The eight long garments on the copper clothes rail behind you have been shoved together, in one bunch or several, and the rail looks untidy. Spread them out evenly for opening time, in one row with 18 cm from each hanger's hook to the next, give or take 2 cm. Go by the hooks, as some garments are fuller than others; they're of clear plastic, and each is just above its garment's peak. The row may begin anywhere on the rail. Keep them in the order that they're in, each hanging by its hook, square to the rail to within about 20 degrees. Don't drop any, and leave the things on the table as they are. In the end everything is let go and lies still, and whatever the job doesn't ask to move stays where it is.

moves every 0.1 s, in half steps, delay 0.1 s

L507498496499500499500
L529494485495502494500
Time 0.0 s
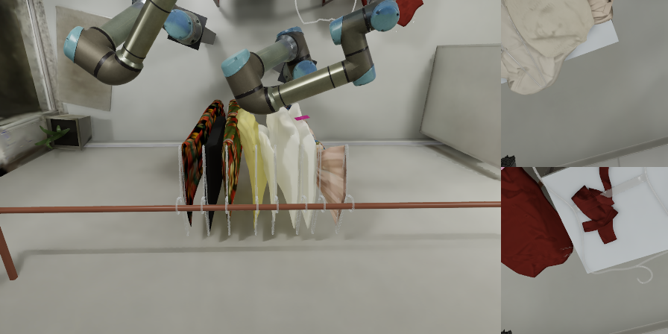C610 R613806315519586547406501535087 L444812375516588545406499535088

L563486465488506487500
L594478443480508478500
L618468419472510474500
L633460391462512472500
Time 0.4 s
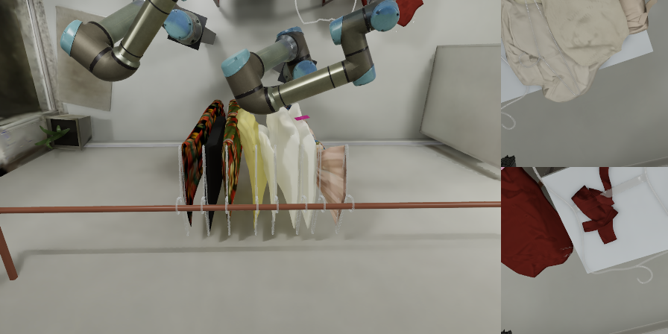C610 R613806315519586547406501535087 L456809367526590536408511538088

L641448360455514473500
L635438330446514476500
L621424303439514480500
L600412282431516486500
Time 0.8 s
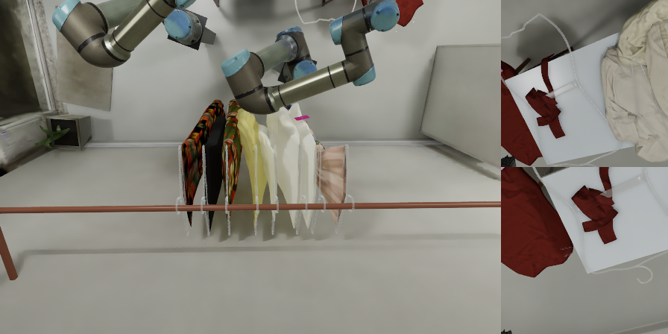C610 R613806315519586547406501535087 L481800340543590506416537538088

L571400265427516496500
L537390257424518509500
L502380256424518520500
L469374267426520529500
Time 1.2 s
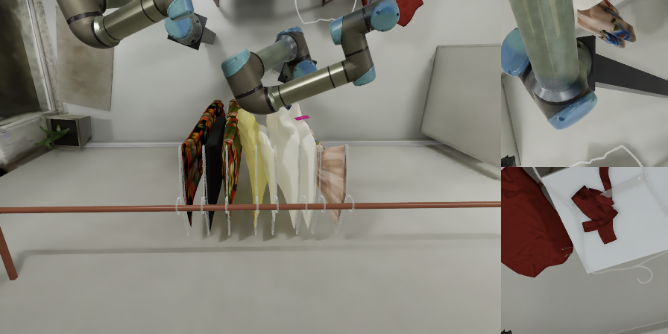C610 R613806315519586547406501535087 L492781297542582460419553525088

L438368284431522537500
L413364307438524545500
L397364334443524551500
L388370364452524554500
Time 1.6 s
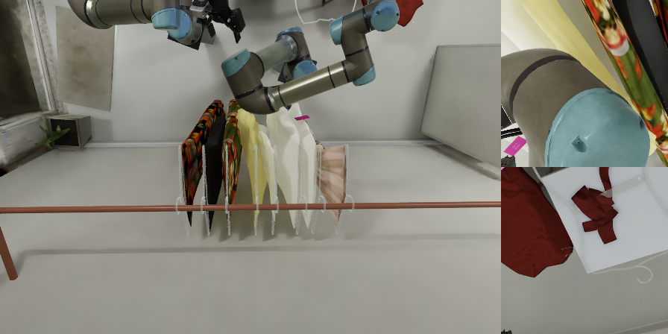C610 R613806315519586547406501535087 L480756258515563424410541516088

L385378393462524553500
L391388418470524551500
L404402441476522545500
L421420460484518539500
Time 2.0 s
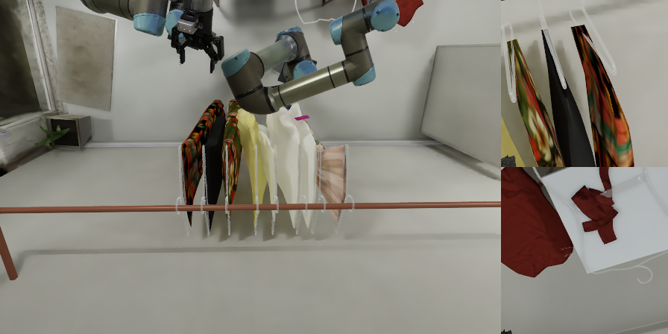C610 R613806315519586547406501535087 L460734239485543411404515523088

L440440476489514529500
L464464487495508518500
L486484494497504508500
L499496499
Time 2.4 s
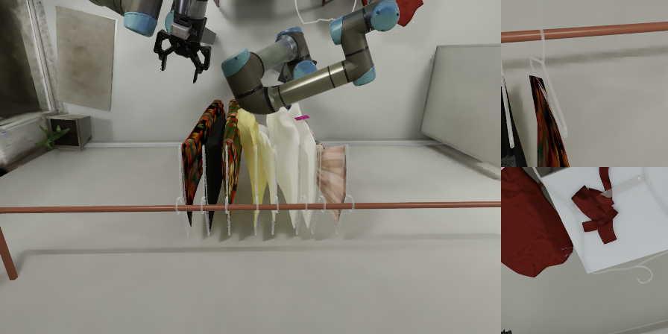C610 R613806315519586547406501535087 L450724235471533410405500530088

hold
hold
hold
hold
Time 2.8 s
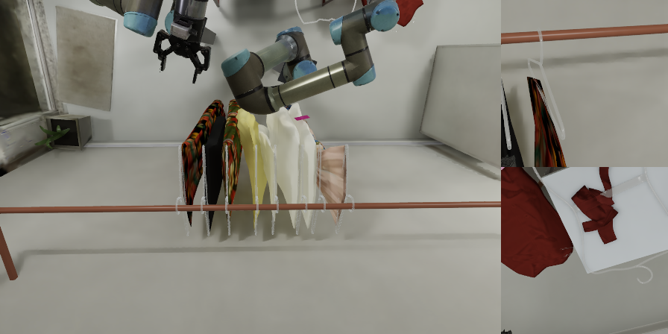C610 R613806315519586547406501535087 L450724235471533410405500531088

L497504497503502497500
L493518493512508492500
L491536484521512487500
L491542475525514480500
L499538466523512474500
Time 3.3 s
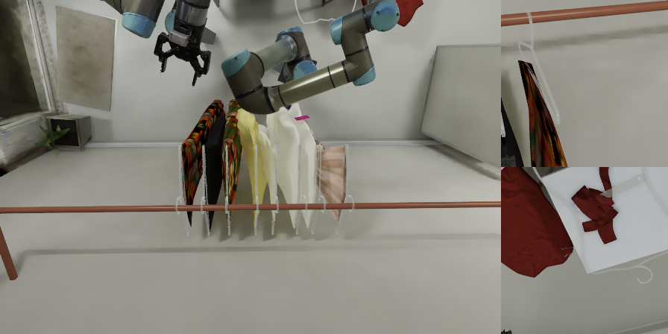C610 R613806315519586547406501535087 L449728233469542415407503536088

L506522459518508473500
L511508455510502475500
L511494458502498482500
L506492471498498489500
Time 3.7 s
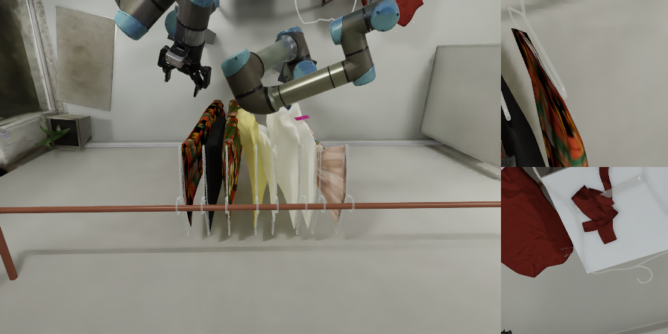C610 R613806315519586547406501535087 L450731225473555421409514540088

L502496487
hold
hold
hold
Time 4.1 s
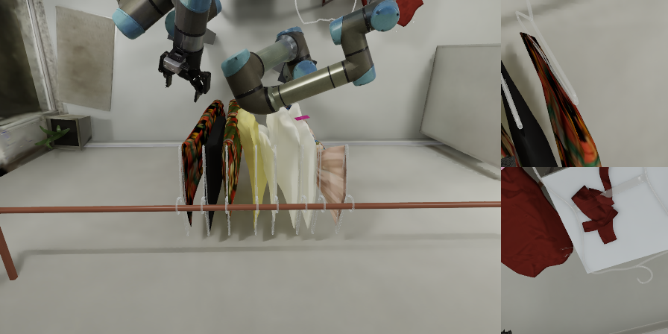C610 R613806315519586547406501535087 L451731223475555420410517539088

hold
L505502493
L516508475504496499500
L531514442508492500500
L543518410511486501500
L546518378511482501500
L539516352508480500500
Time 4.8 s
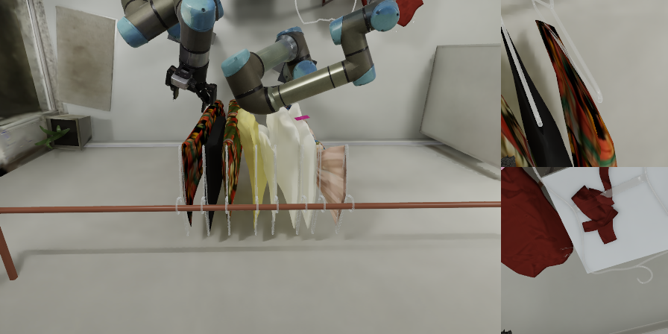C610 R613806315519586547406501535087 L456733211480559422407515535088

L524510328503476503500
L502504316497474505500
L475496310492472510500
L451492316489472512500
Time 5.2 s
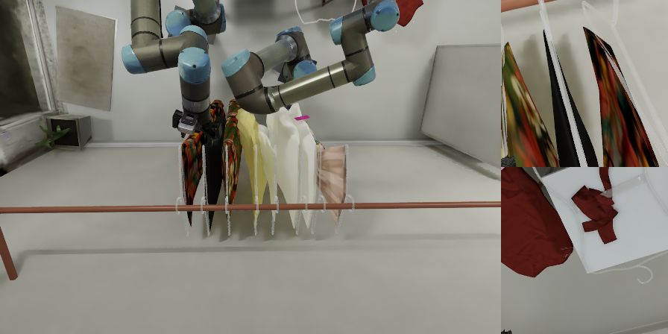C610 R613806315519586547406501535087 L460734180491559420403513520088

L430486332485474513500
L420482357484478515500
L418484385484482515500
L431486417486486515500
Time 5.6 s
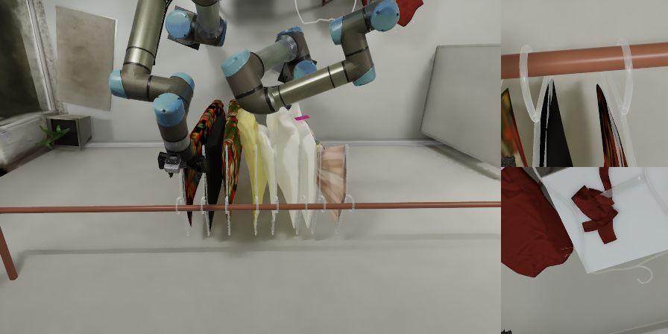C610 R613806315519586547406501535087 L447732151500552414400505504088

L453490451490490509500
L480498478496496504500
L493500493
hold
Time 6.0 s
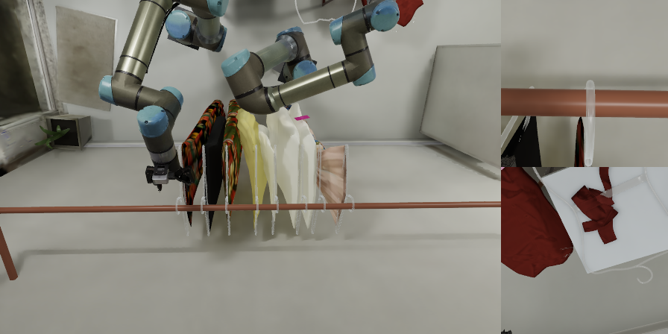C610 R613806315519586547406501535087 L440730143502547411400500498088

hold
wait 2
R508496490499500499500
R529488463495502494500
R552476426489506488500
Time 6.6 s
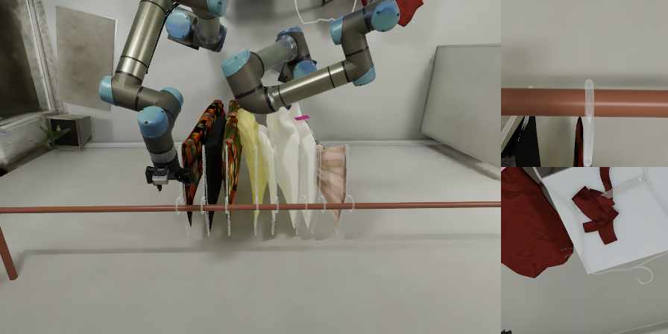C610 R614806314519587546406502535087 L440731142502547412400500498088

R565468393484508485500
R562464374480508483500
R550464370478508485500
R533466381478508487500
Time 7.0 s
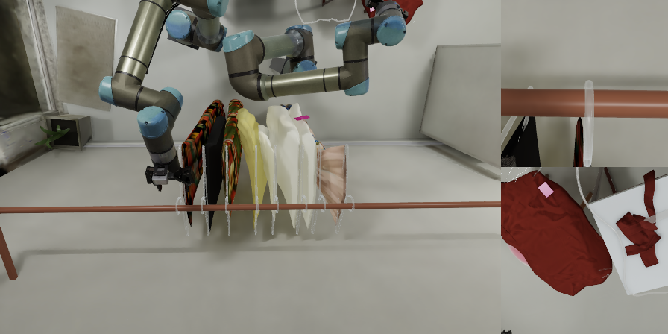C610 R624800295529589536409514538087 L440731142502547412400500498088

R518472403482506492500
R509482438488504495500
R502492472
R500498494
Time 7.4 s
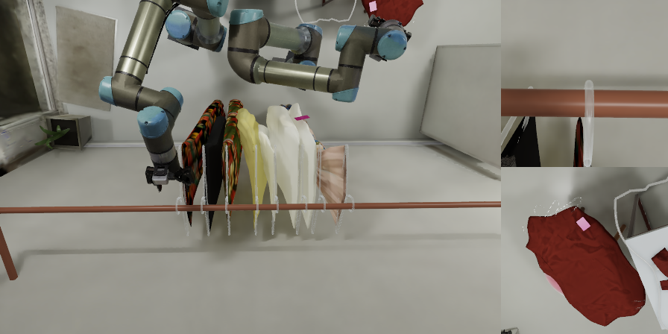C610 R628796279534590525411523539087 L440731142502547412400500498088

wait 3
R503498497
R511492488499500499500
R521484476496500496500
R533476462490498492500
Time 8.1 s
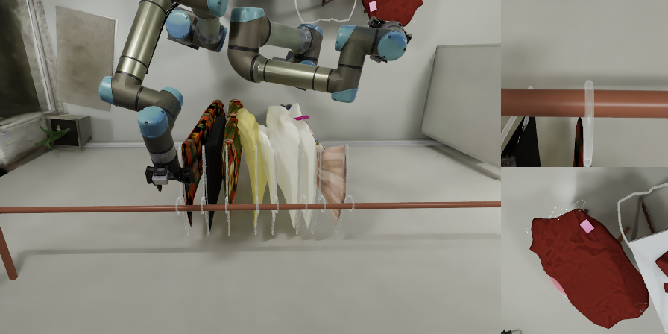C610 R629795277535590524411524539087 L440731142502547412400500498088

R542468448488498489500
R552462432485498489500
R557454417482498489500
R558450403478498487500
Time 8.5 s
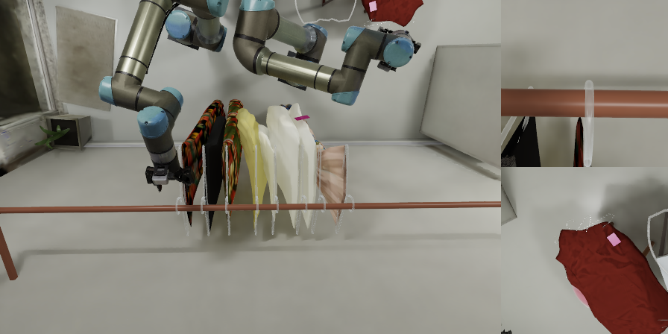C610 R637789267541589518413533536087 L440731142502547412400500498088

R554444387474498489500
R549440372471498489500
R543436362468498491500
R532434350465498494500
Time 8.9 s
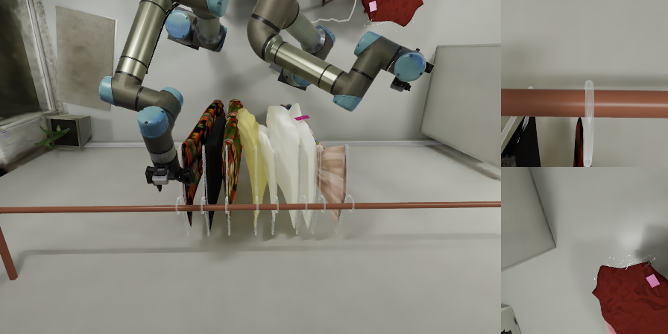C610 R646778246548588503415545528087 L440731142502547412400500498088

R521432341463498498500
R506430333462498502500
R491430331461500505500
R473430329460500509500
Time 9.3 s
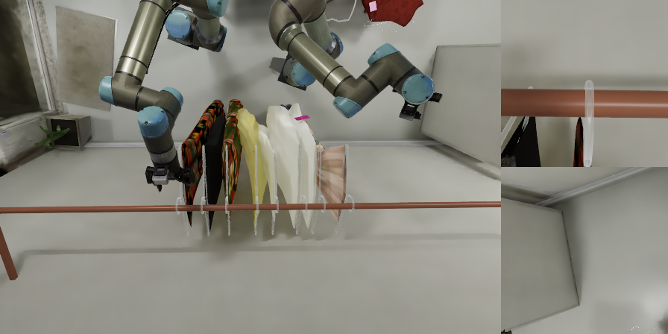C610 R649765217549585483416551515087 L440731142502547412400500498088

R457430329461500513500
R441430335462500518500
R428432345463502522500
R414436354466502525500
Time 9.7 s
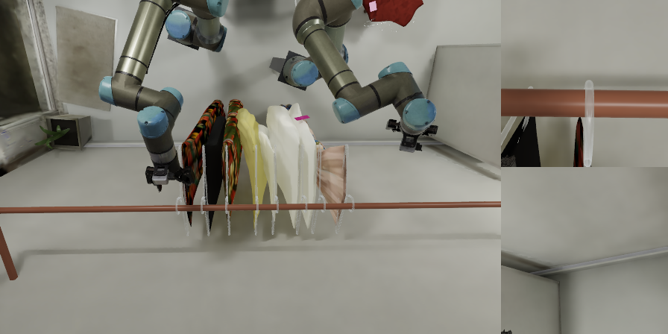C610 R641752187541582462411546503087 L440731142502547412400500498088

R405438365469502528500
R398442377472502528500
R394446394476504530500
R392448406480504529500
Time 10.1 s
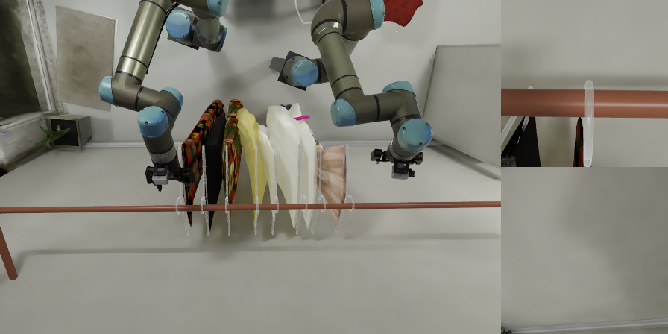C610 R624741163527579445405530497087 L440731142502547412400500498088

R394452421483504529500
R400460434487502528500
R411466448490502525500
R423470459493502522500
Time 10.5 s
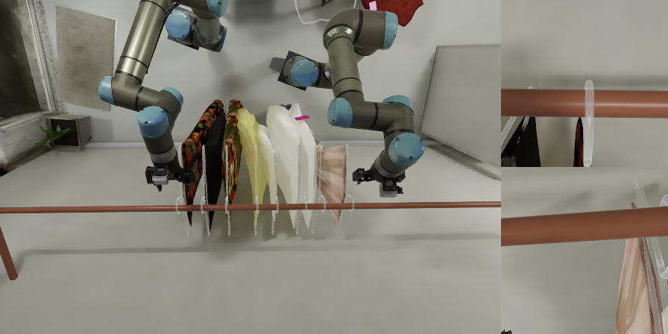C610 R605732149511576436401512496087 L440730142502547412400500498088

R435476470495504518500
R452482479496502514500
R470490487498502507500
R488496492
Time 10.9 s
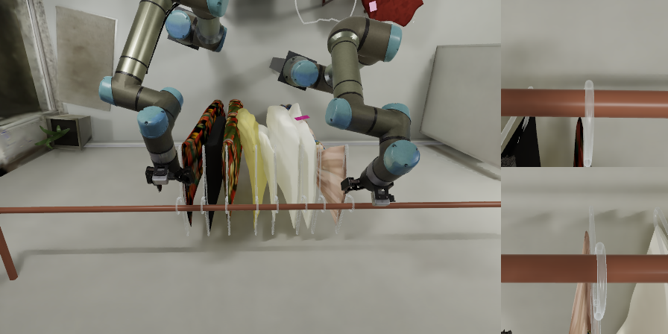C610 R594728143502574433400501498087 L440730142502547412400500498088

R497502497
hold
hold
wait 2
R502510493500500500460 L503508492500500500460
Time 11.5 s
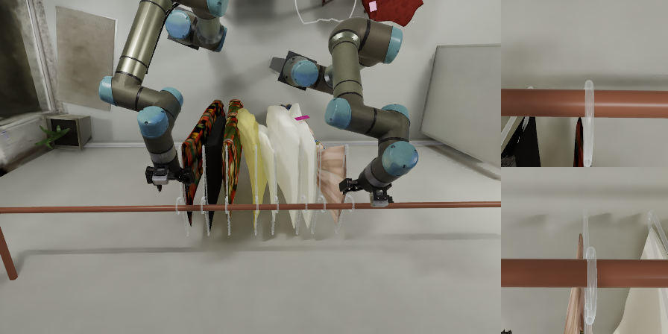C610 R593728143501574433400500498087 L440730142502547412400500498088

R502518485500500500460 L505514482500500500460
R502516487500500500460 L505514485501500499460
R501516489500500500468 L501514483501500499465
R501518486500500500484 L500516482500500500480
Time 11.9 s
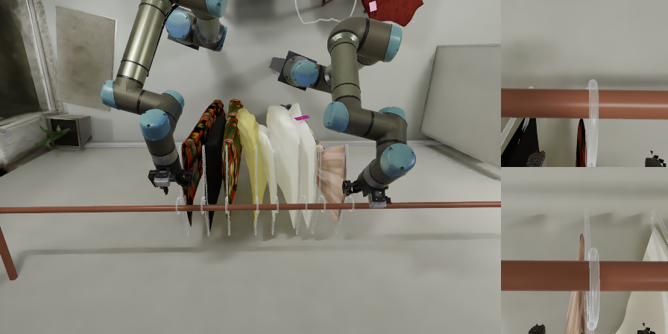C610 R593730141501574433400500498051 L440732140502547412400500498053

R501526480500500500491 L501518475500500500491
R501526480 L501520477
R501526480 L501520477
R500524482 L500516479
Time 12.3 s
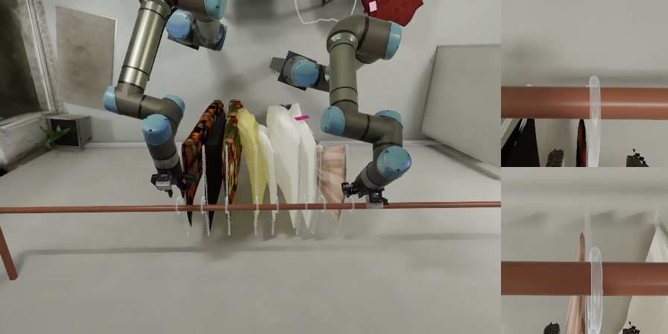C610 R593734137502574433400500498038 L440735136502547412400500498038

R501522483 L500518479
R499520484 L500516482
R501518486 L501516483
R499516487 L501514483
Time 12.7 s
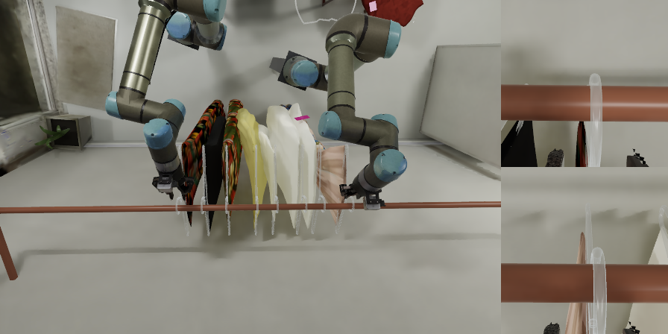C610 R593738134502574433400500498038 L440738132502547412400500498038

R501516489 L501512486
R500514492 L499512487
R500512492 L501510489
R500510492 L501510489
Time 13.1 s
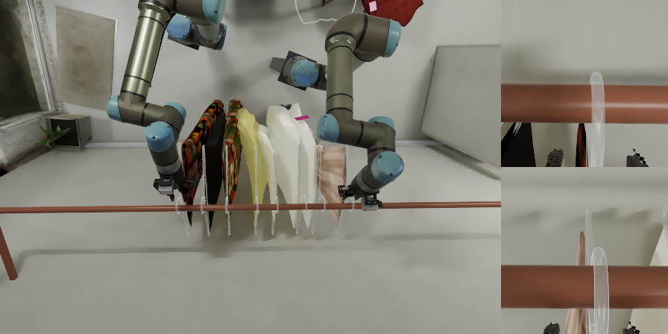C610 R593741132502574433400500498038 L440740130502547412400500498038

R500510492 L500508492
R499510493 L499508493
R499510493 L499508493
R500508494 L500508492
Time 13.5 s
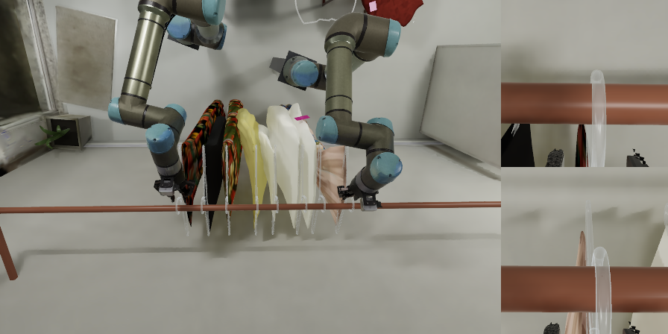C610 R593743131502574433400500498038 L441741128502547412400500498038

R502506496 L500506494
R500504497500500500484 L500506494500500500484
R499506496500500500484 L499506496500500500484
R499506496500500500484 L500506494500500500485
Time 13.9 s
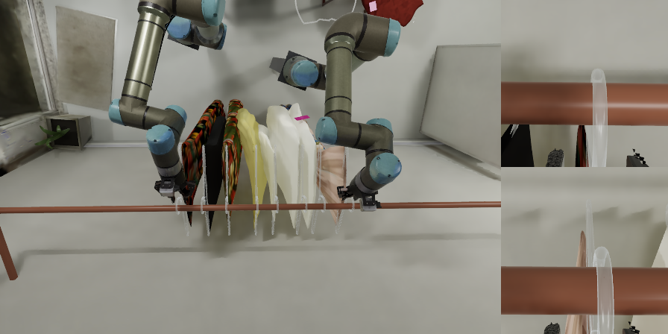C610 R593744130502574433400500498030 L441742127502547412400500498031

R500506497 L500506494
R500504497 L500506494
R500504497 L499506496
R500504497 L499506496
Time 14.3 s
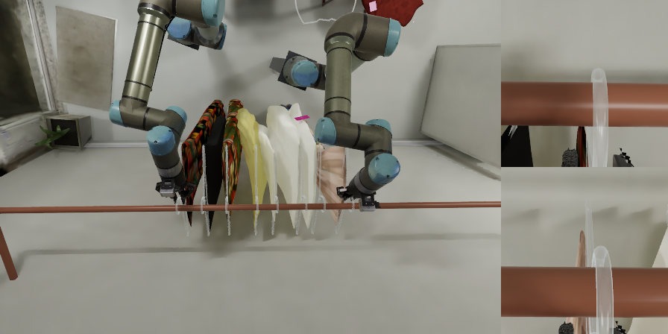C610 R593745129502574433400500498022 L441742126502547412400500498022

R500506497 L500506494
R502506496 L500506494
R500504497 L500506494
R500504497 L499506496
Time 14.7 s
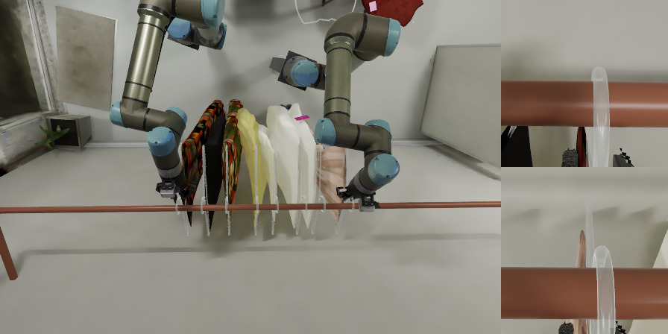C610 R593745129502574433400500498022 L441743125502547412400500498022

R499506496 L500506497
R500502497500500500478 L500504497500500500478
R500500497500500500478 L501500499500500500478
R500498500500500500479 L500500500500500500478
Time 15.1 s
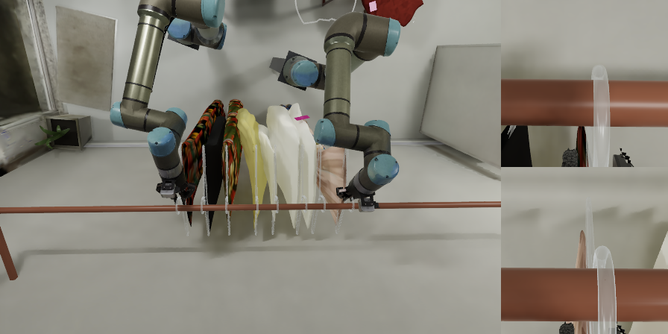C610 R593746128502574433400500498014 L441743125502547412400500498015

R500500500501500499493 L500500500500500500492
R500500500501500499493 L500500500500500500493
R500500500500500500493 L500500500500500500493
hold
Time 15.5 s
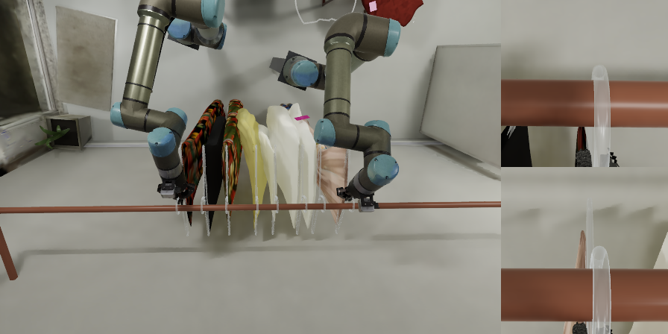C610 R593746128502574433400501498007 L441743125502547412400500498007

hold
hold
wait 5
R506494500 L494494500
R513490499 L487490501
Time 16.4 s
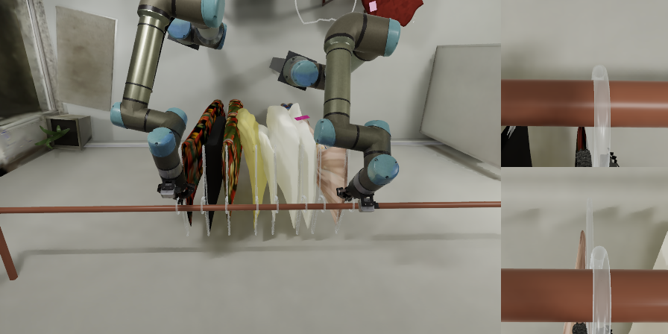C610 R593746128502574433400500498007 L441743125502547412400500498007

R520490498 L476490500
R523496498 L470496500
R524498500 L467498500
R524498500 L469496501
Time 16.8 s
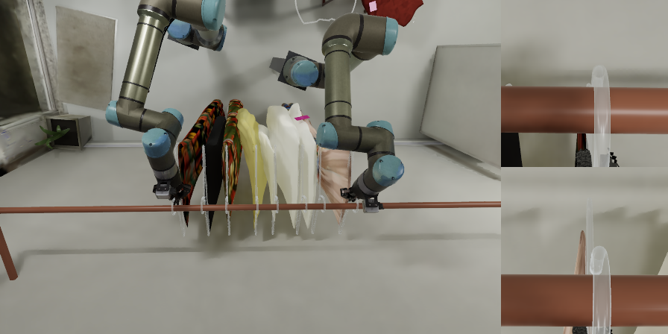C610 R597745128502574433400500498007 L436742125502547412400500498007

R523498498 L469498501
R523498498 L467498502
R523498498 L467496502
R518498500 L472498501
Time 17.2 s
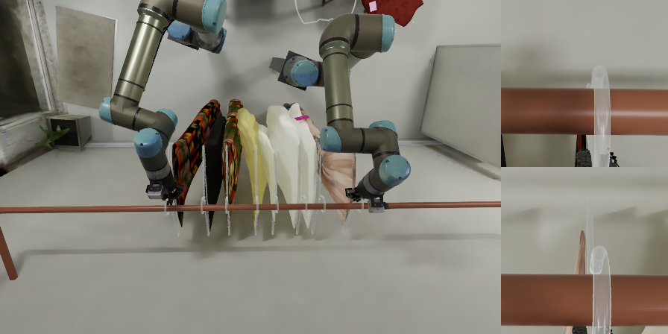C610 R601745128502574433400500498007 L430742124502547412400500498007

R518498500 L473498500
R521498500 L472498501
R526498499 L469498501
R524498497 L469496501
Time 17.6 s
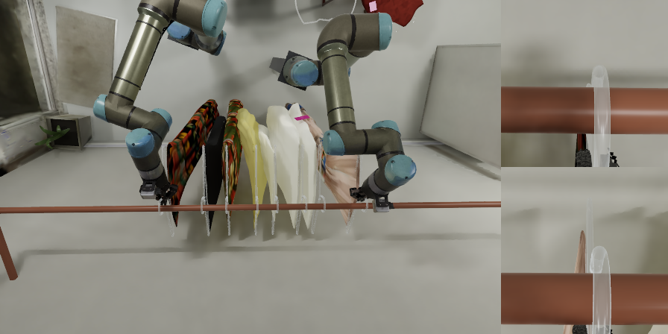C610 R605745129502574433400500498007 L425742124502547412400500498007

R523498498 L469496501
R524498500 L466496501
R524498500 L466498501
R520498498 L473498500
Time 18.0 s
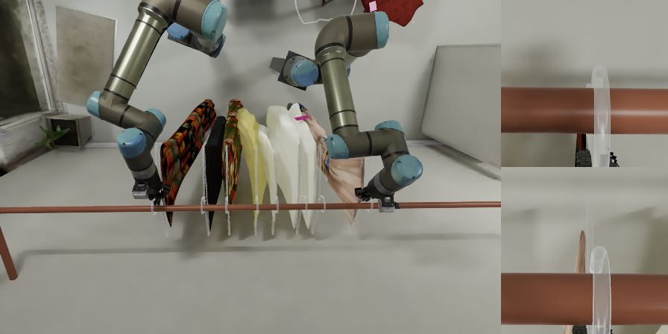C610 R609745129502574433400500498007 L419742124502547412400500498007

R518498500 L473498500
R521498500 L472498498
R524498500 L466500498
R524498497 L467498500
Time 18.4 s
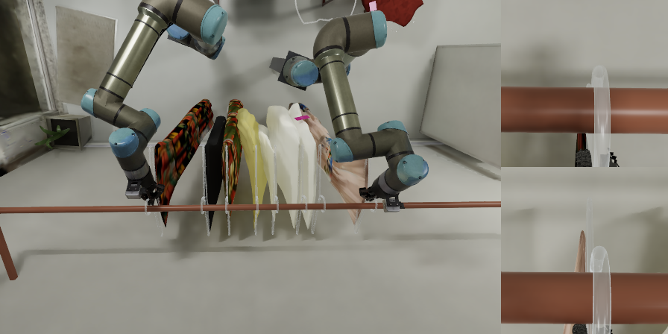C610 R613745129502574433400500498007 L414742124502547412400500498007

R523498498 L466498501
R523498498 L467498500
R524498500 L466500498
R520496498 L472498498
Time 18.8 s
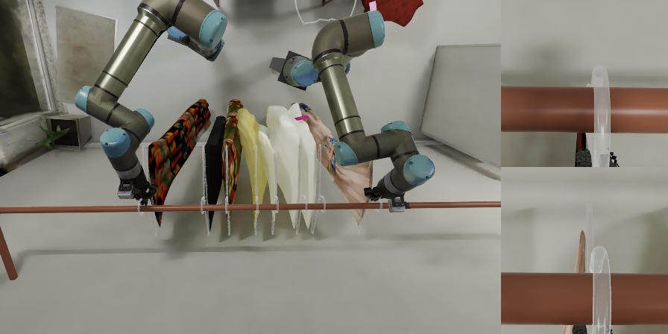C610 R617745129502574433400500498007 L408742124502547412400500498007

R521496500 L472498498
R520498498 L472498498
R524500500 L467500500
R523500498 L467498500
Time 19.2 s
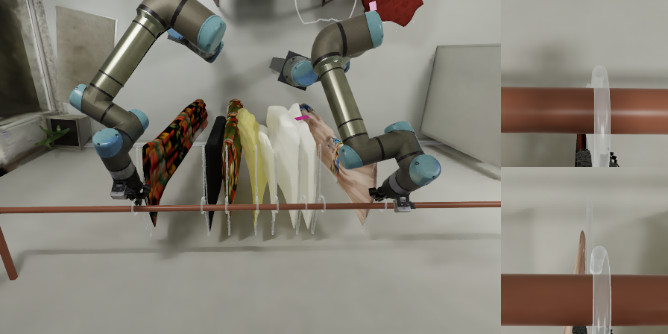C610 R621745129502574433400500498007 L403742124502547412400500498007

R524498500 L467498500
R524498500 L467498500
R524498500 L466498501
R520498498 L473498500
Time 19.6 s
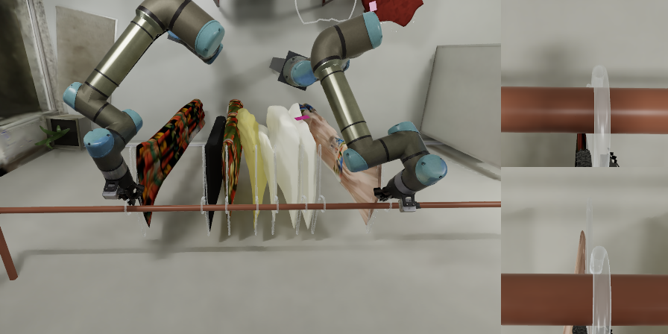C610 R626745129502574433400500498007 L397742124502547412400500498007

R520498498 L472498498
R521498500 L472500498
R524500500 L465498499
R524500500 L467498500
